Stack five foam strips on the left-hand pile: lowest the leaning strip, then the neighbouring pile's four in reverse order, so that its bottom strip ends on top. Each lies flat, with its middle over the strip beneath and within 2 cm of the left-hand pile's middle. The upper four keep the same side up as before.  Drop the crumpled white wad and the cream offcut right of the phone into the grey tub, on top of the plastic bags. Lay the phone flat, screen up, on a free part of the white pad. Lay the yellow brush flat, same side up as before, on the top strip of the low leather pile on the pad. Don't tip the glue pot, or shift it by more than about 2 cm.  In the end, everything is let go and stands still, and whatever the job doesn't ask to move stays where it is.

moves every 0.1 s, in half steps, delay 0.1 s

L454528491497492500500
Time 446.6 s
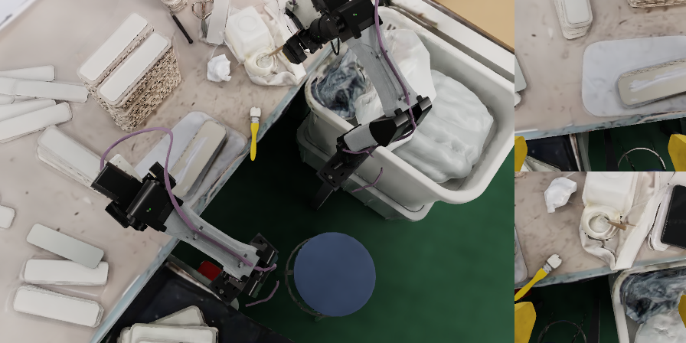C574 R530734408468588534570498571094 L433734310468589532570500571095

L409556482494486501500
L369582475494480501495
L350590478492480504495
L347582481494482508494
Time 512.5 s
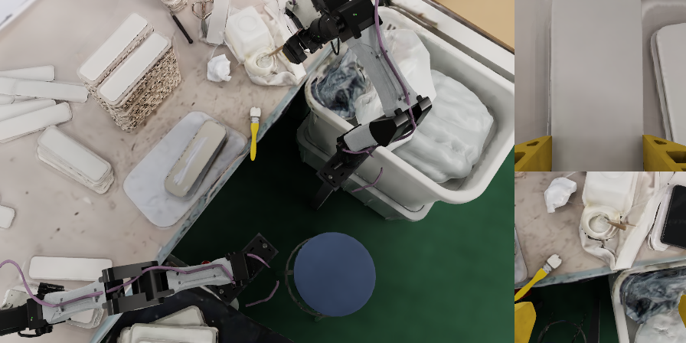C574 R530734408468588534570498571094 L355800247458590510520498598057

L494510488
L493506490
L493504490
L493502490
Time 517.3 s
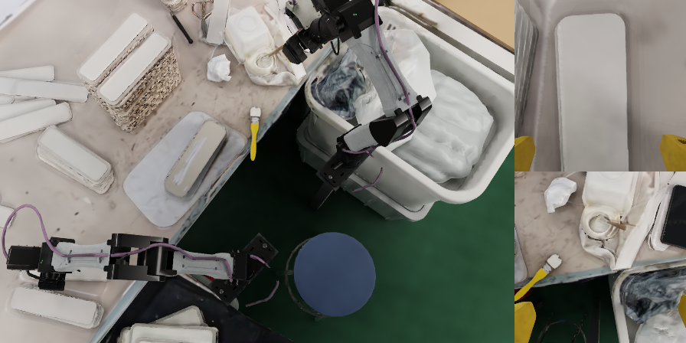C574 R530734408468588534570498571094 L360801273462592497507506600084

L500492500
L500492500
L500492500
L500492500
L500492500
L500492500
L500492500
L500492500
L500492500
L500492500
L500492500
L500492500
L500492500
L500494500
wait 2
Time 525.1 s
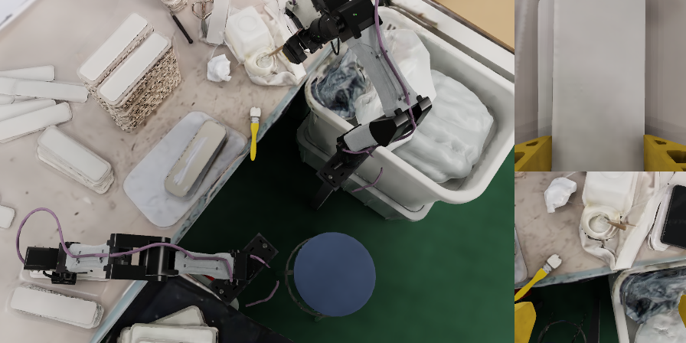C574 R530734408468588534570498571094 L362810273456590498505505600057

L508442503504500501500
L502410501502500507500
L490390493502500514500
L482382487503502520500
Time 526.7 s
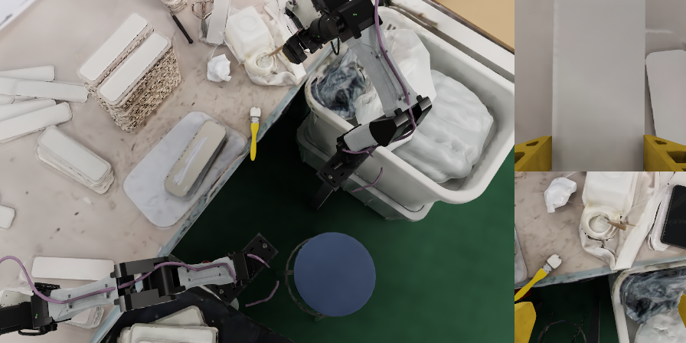C574 R530734408468588534570498571094 L356788247449586506515502599057

L497548498500510487500
L496548499498508489500
L494546498500506490500
L495542496499504492500
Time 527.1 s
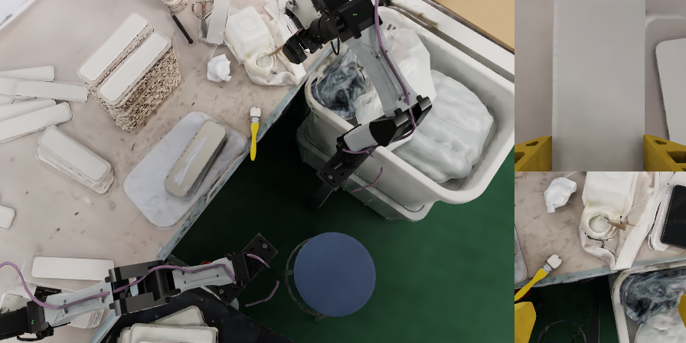C574 R530734408468588534570498571094 L356793245454589508518501598057

L491538496
L491536496
L491538496
L491538496
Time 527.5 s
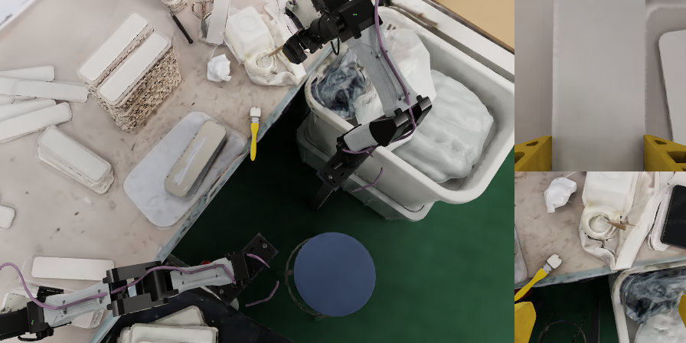C574 R530734408468588534570498571094 L357796245456590508519500598057

L491536496
L491536496
L492536497
L495536496
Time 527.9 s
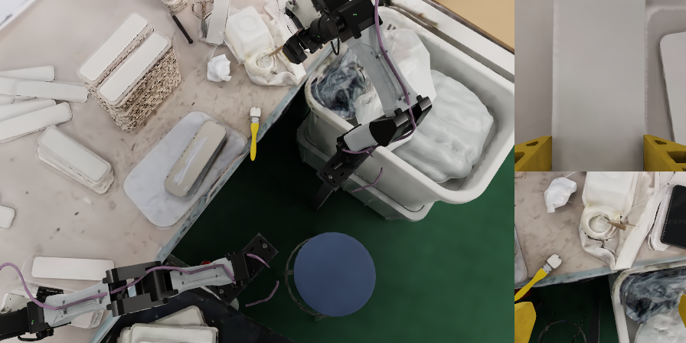C574 R530734408468588534570498571094 L356796244456589508519500598057

L495536496
L495534496
L495534496
L495534496
L495534496
L495534496
L497530498
L497518498
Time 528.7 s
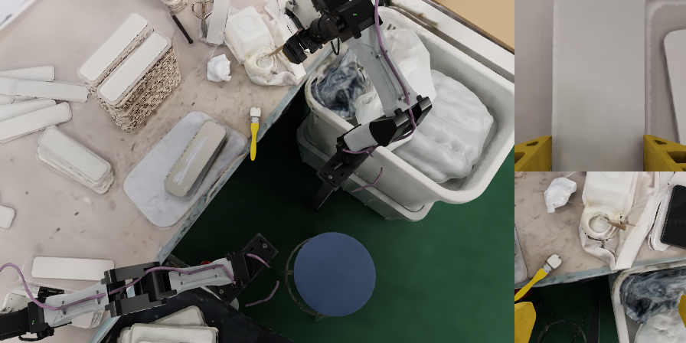C574 R530734408468588534570498571094 L356799244457590508520500598057

L497504498
L497498498
hold
hold
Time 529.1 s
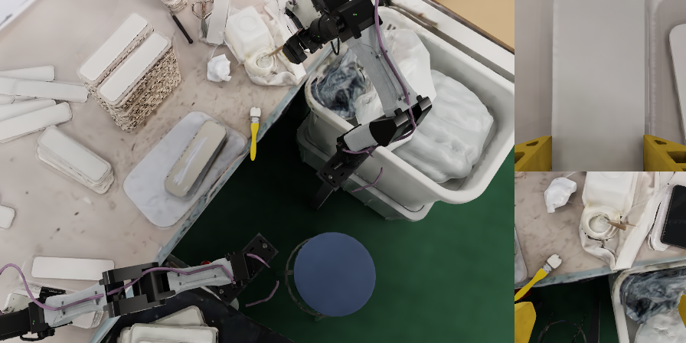C574 R530734408468588534570498571094 L356801244457590508520500598057

hold
hold
L498498499500500500516
L498498499500500500516
L500498500500500500510
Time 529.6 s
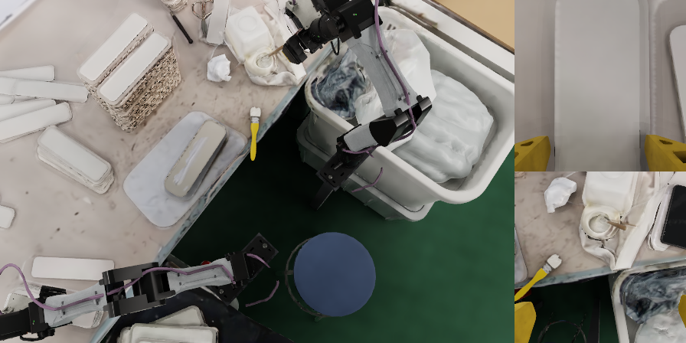C574 R530734408468588534570498571094 L356800244457590508520501598067

hold
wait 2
L498466499501500508500
L497434500502500514500
L501416518504498518500
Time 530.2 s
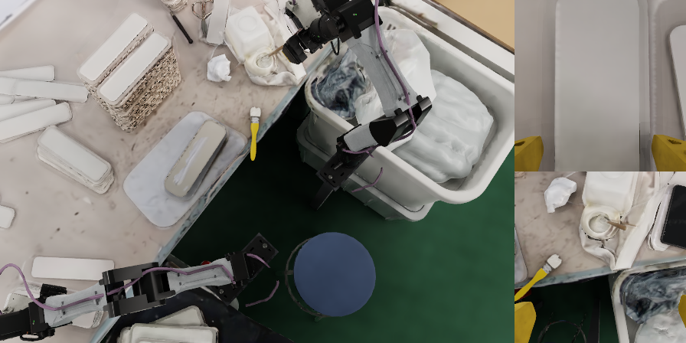C574 R530734408468588534570498571094 L356801244457590508520501598072

L501398536504496521500
L504402565504492518500
L503420590505488514500
L509448609504486505505
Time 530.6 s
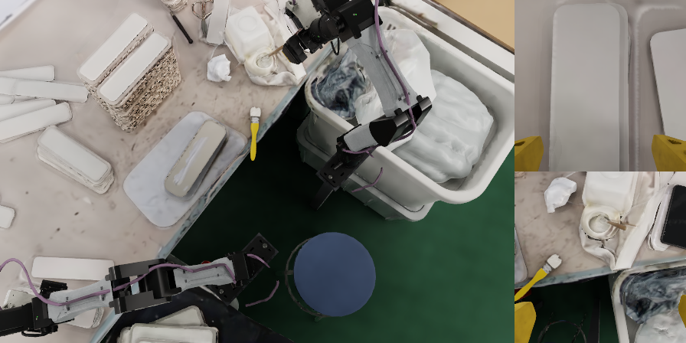C574 R530734408468588534570498571094 L358794249454588508519501598072

L516468609504482501505
L515478586503480500500
L514478568503478500500
L505484541500480500500
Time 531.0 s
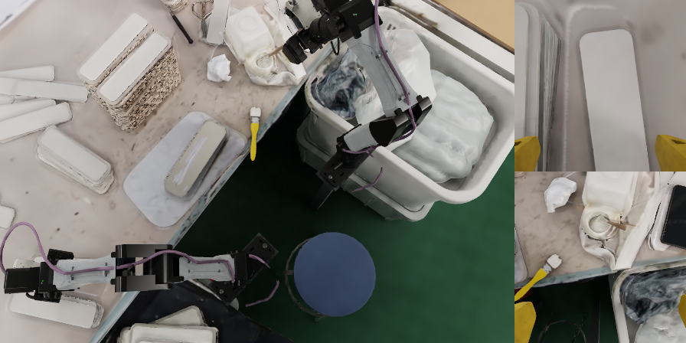C574 R530734408468588534570498571094 L361796267458591508516499599077

L502494524500482500500
L501512508500486497500
L502532501500490493500
L501530498500492493500
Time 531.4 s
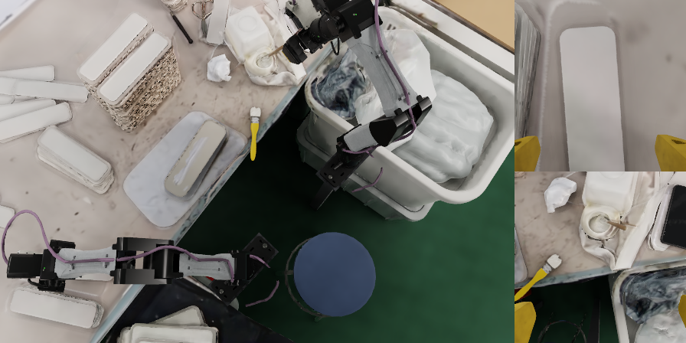C574 R530734408468588534570498571094 L362797272459591505511499599077

L500524500500494493500
L499506502
L496492502
L496488502
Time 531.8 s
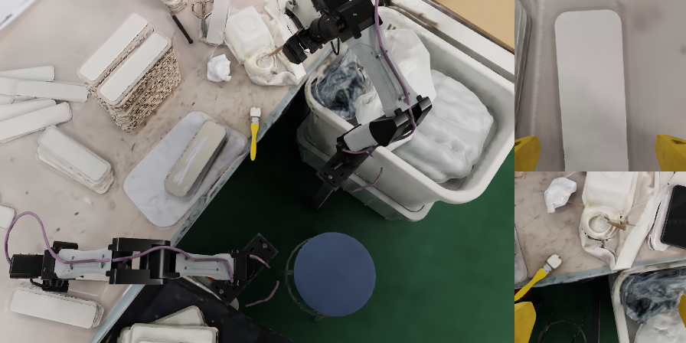C574 R530734408468588534570498571094 L362802272463593505510499599077

L496488502
L496488502
L496488502
L496488502
L496488502
L498492503
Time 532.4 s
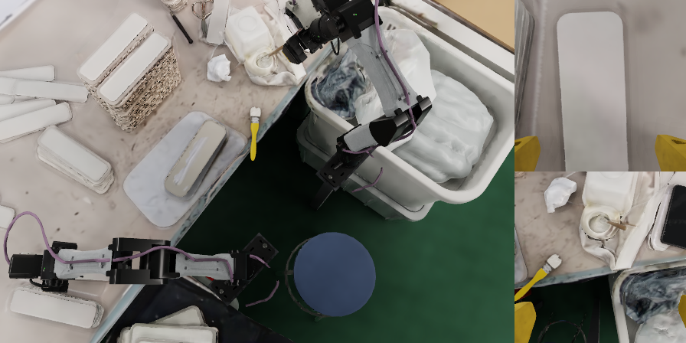C574 R530734408468588534570498571094 L362801271462593504509499600077

L500496503
L500498503
hold
L500498503
hold
L500498503
hold
hold
L500496503
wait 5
L500502500
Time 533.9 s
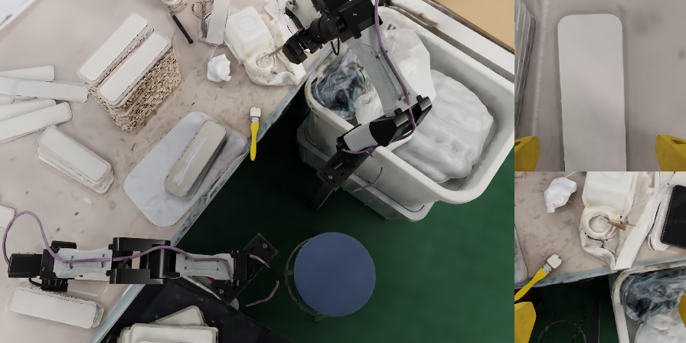C574 R530734408468588534570498571094 L362801272463593504508499600077

L502508497
L502510497
L504516495499498502500
L505522494
L508524493
L506522492502496501500
L505524494
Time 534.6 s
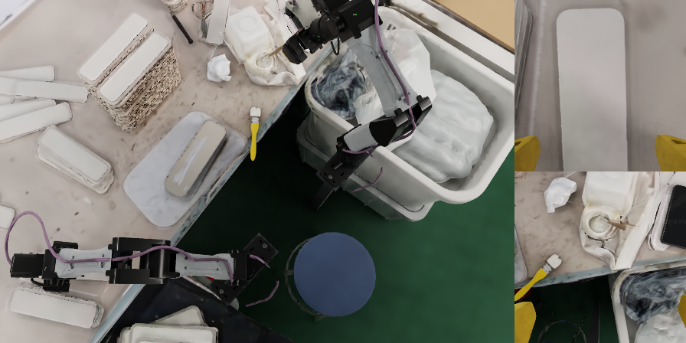C574 R530734408468588534570498571094 L362802272463593504508499600077

L503522492
L503522492
L503524492
L505526494
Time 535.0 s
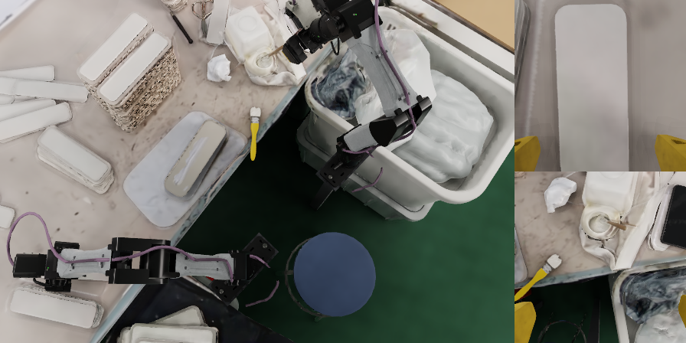C574 R530734408468588534570498571094 L363804272462592504507499600077

L505530494
L505532494
L505532494
L508538493
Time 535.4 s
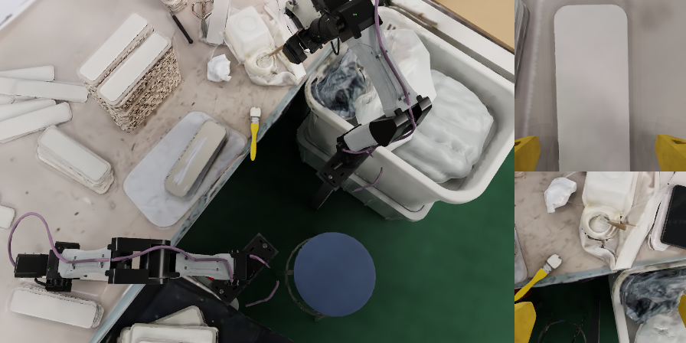C574 R530734408468588534570498571094 L362805272461592504507499600077

L508540493
L508536493
L508536493
L509536492
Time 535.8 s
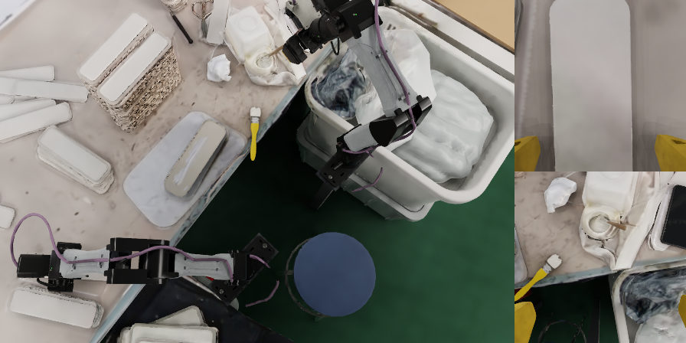C574 R530734408468588534570498571094 L362807272461592504507499600077

L510536493
L510538493
L510540493
L510536493
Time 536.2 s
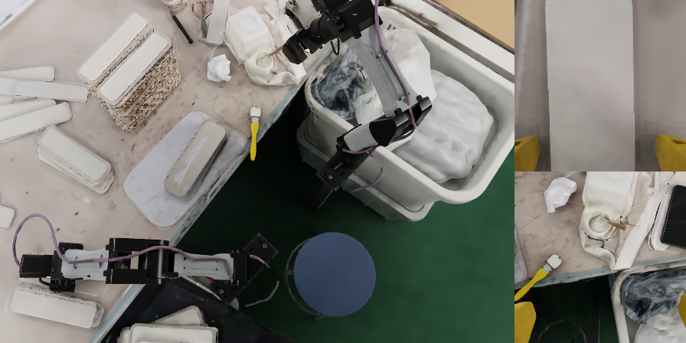C574 R530734408468588534570498571094 L363809272461592504507499600077

L512536494
L510536493
L512536494
L500500500500500500500
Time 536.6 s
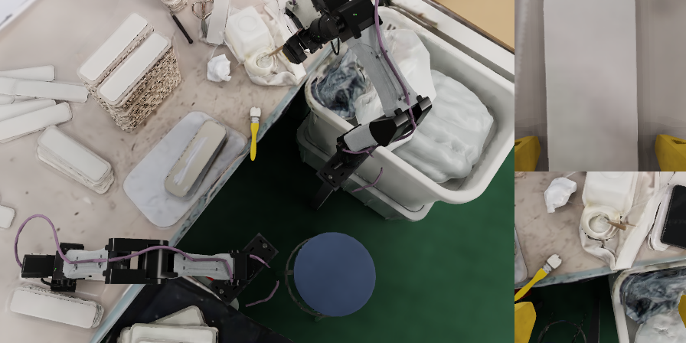C574 R530734408468588534570498571094 L363811271460592503507499600077

L500500500
hold
L500502497
L502506497
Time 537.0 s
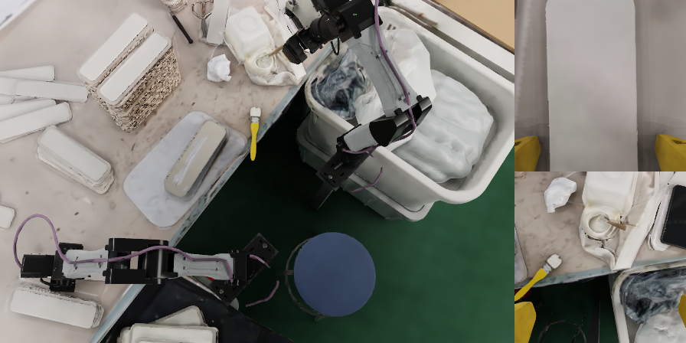C574 R530734408468588534570498571094 L362810271459591503507500600077

L502506497
L502506497
L507516498
L511526496499500502500
L511526496
L510524497
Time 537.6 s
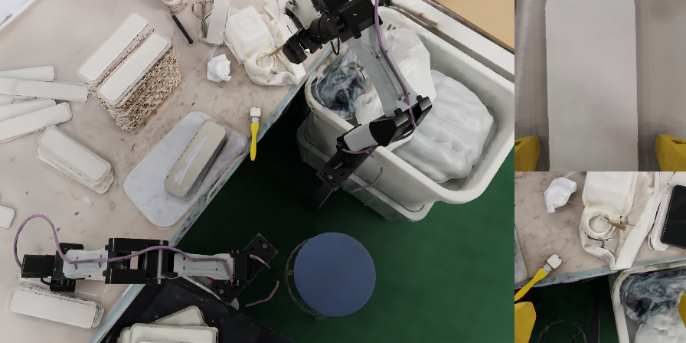C574 R530734408468588534570498571094 L362810271459591503507500600077

L512522497500500497495
L517522498501500496495
L517522498501500496495
L516522499501500496495
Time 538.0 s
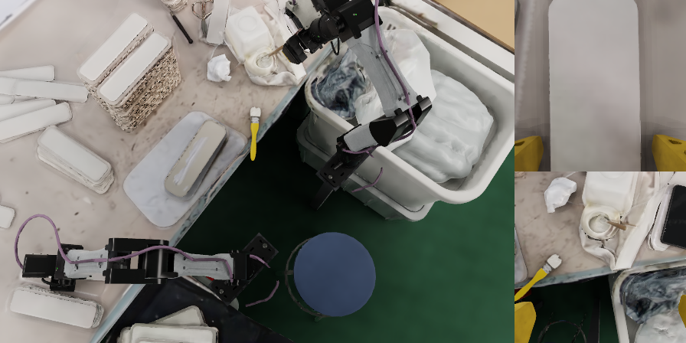C574 R530734408468588534570498571094 L361811271457590502506501600072

L518522499502500494495
L518522499502500494495
L518522499500500493495
L518522499500500493495
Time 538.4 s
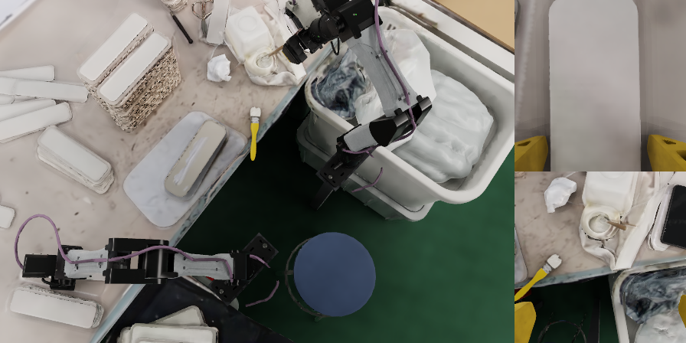C574 R530734408468588534570498571094 L361811271457590502506501600065

L518522499500500493495
L518522499500500493495
L518520499502500494495
L518520499500500493495
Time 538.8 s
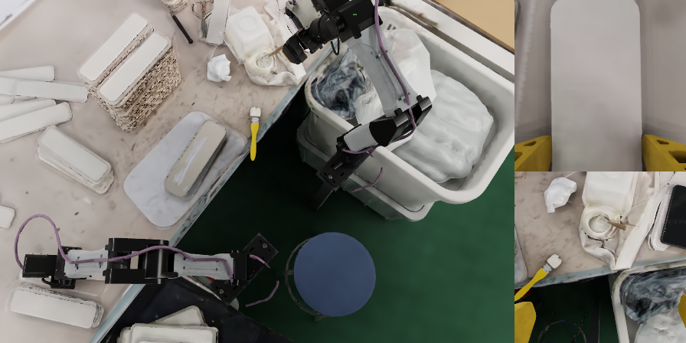C574 R530734408468588534570498571094 L361811271457590502506501600059

L518520499500500493495
L518520499500500493495
L518520499500500493495
L518520499500500493495
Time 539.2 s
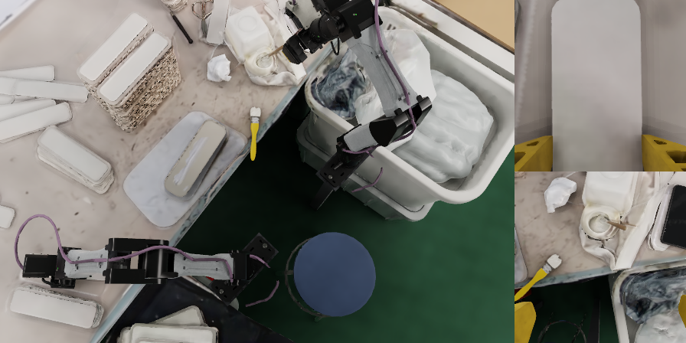C574 R530734408468588534570498571094 L361811271456590502506501600056

L518500499500500493508
L518480499502500494500
L518448499501500498500
L518416499502500501500
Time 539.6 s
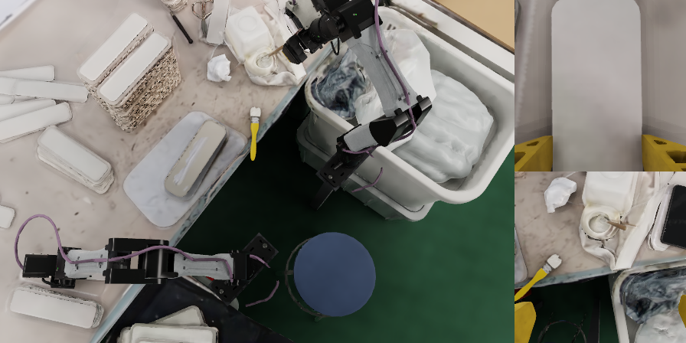C574 R530734408468588534570498571094 L361811271456590502506501600057

L509390494501502508500
L496368489501502518500
L479372472503504522500
L469386457503508522500
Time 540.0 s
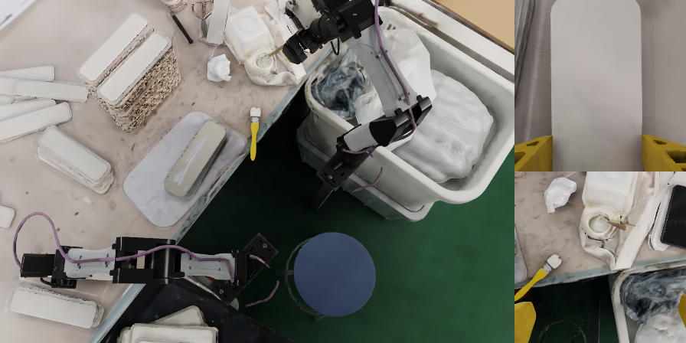C574 R530734408468588534570498571094 L365802271459591502506500600057

L461412431503512520500
L462432417500516517500
L469446437499516514500
L469464442499518512500
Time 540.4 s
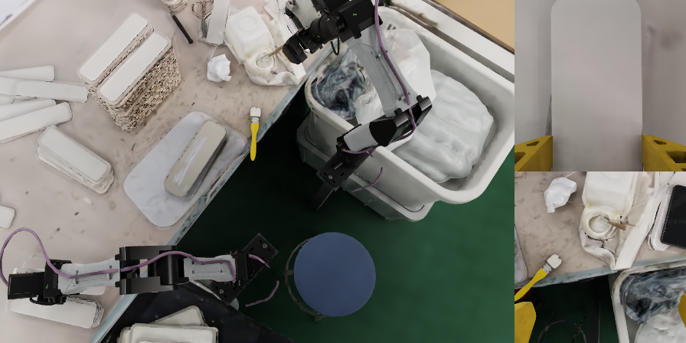C574 R530734408468588534570498571094 L362793262454589504507499600057

L467482441500522507500
L470490450501520506500
L474500448500518503500
L480502453500516500500
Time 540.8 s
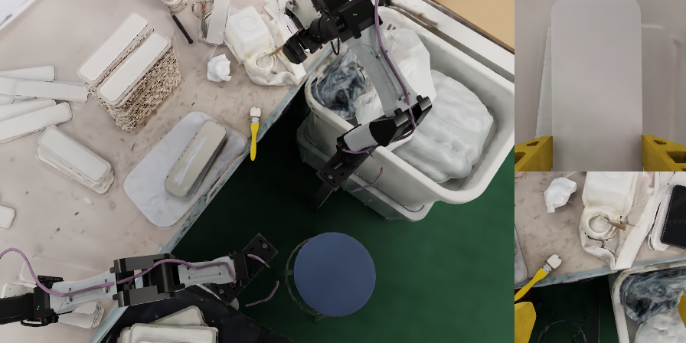C574 R530734408468588534570498571094 L357791250452587507513499599057

L478498469499516502500
L484506485498514499500
L491512496498512496500
L491514498498508496500
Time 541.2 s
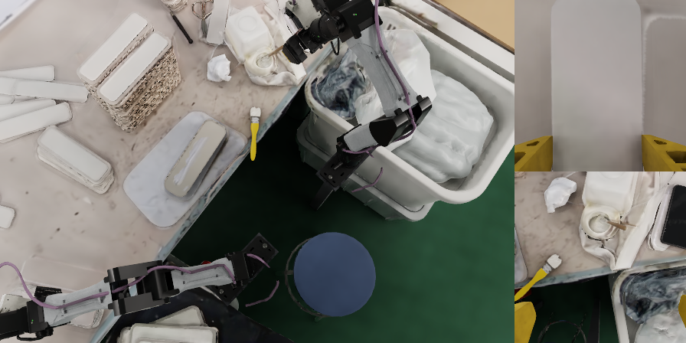C574 R530734408468588534570498571094 L356794245455589508516499599057

L490512497500506497500
L491508496
L486504495498504503500
L486502495498504506500
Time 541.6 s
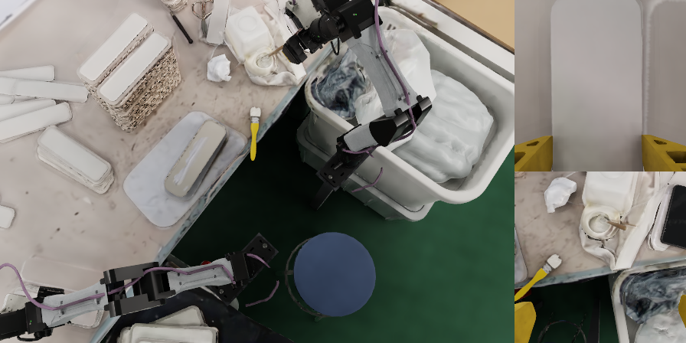C574 R530734408468588534570498571094 L357798245459591509517498598057

L486506495498504506500
L486508495498504506500
L486508495496504505500
L489506494498504503500
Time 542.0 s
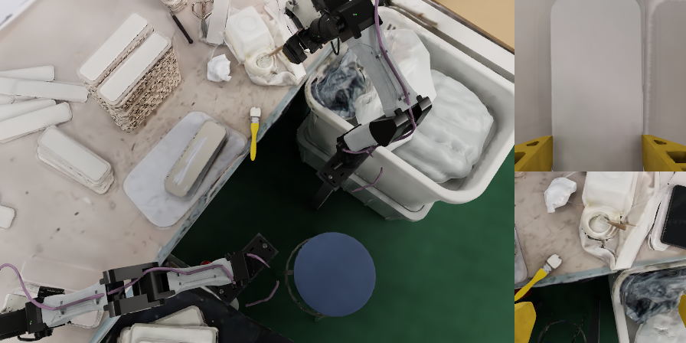C574 R530734408468588534570498571094 L356799245459591509517498598057

L489502494496504505500
L488498496498504506500
L486496495498504506500
L486496495498504506500
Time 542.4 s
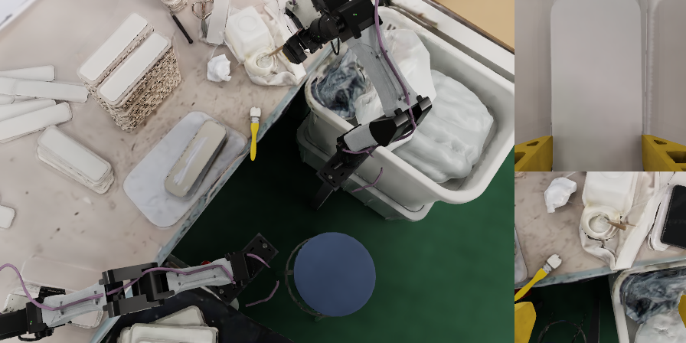C574 R530734408468588534570498571094 L357800245460591509518498598057

L488496496498504506500
L488496496498504506500
L486496495498504506500
L488496496498504506500
L486496495498504506500
L488496496498504506500
L488496496498504506500
L486496495498504506500
L488496496498504506500
L486496495498504506500
L488496496498504506500
L488496496498504506500
L488496496498504506500
L488496496498504506500
L486496495498504506500
L488496496498504506500
L490496497
L491494498
L492496497
